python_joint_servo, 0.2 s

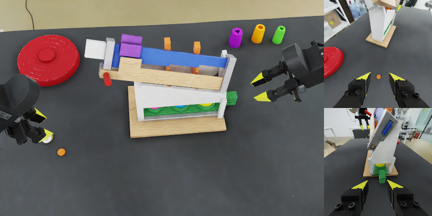R joints -21 -44 28 95 -20 45 -72, 672 -206 91, 1 77 -64, 100 -2 -1, 38. L joints 9 -18 5 112 25 50 63, 575 302 141, 15 -42 -89, -91 -42 4, 42. Camera 182 68 842, 52 -3 -85, -7 -100 0
right.servo_j([-0.363, -0.764, 0.492, 1.656, -0.345, 0.783, -1.263])
right.gripper.move(0.038)
left.servo_j([0.153, -0.317, 0.082, 1.948, 0.432, 0.864, 1.107])
left.gripper.move(0.042)

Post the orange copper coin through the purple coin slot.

right.servo_j([-0.397, -0.599, 0.542, 1.768, -0.295, 0.799, -1.214])
left.servo_j([0.005, -0.466, 0.181, 1.807, 0.674, 0.743, 0.818])
left.gripper.move(0.041)
